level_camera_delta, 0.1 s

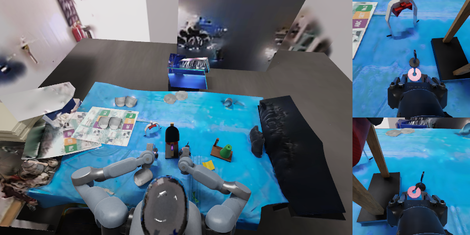R 103 1191 601, 5 71 70, 100 0 -6, 40. L -144 1190 555, 3 87 49, 100 1 -7, 40. Camera 1242, 2 79 62, 100 -3 0

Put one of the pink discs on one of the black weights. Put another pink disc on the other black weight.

R505501506500500500487 L502499510501500500487
